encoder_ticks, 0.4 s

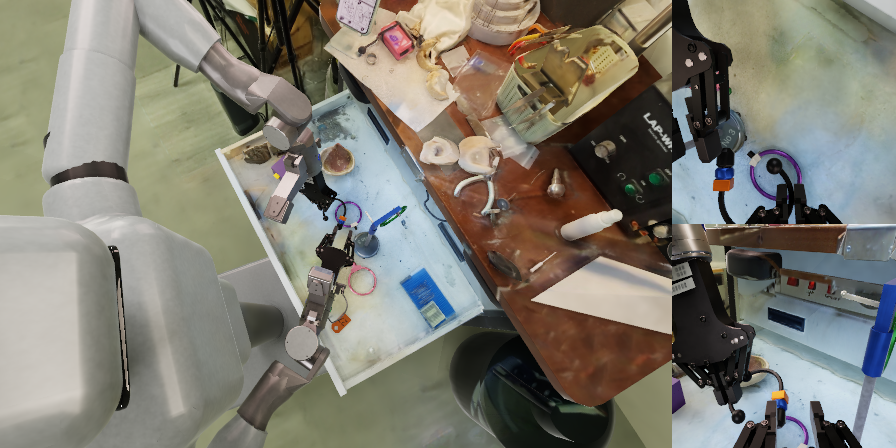R joints -19 12 -35 -100 -7 -7 13, 319 107 134, 61 78 -12, 79 -62 0, 27. L joints -96 72 129 -119 5 -4 -42, 300 192 109, 6 -38 -92, -69 65 -31, 5. Camera 244 -56 924, 8 23 -97, 94 -34 0
1827,2186,1655,905,1972,1968,2202,27,957,2870,3513,694,2103,2000,1575,5

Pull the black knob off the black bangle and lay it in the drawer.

1827,2186,1655,905,1972,1968,2202,26,1024,2877,3517,844,2020,1767,1713,0
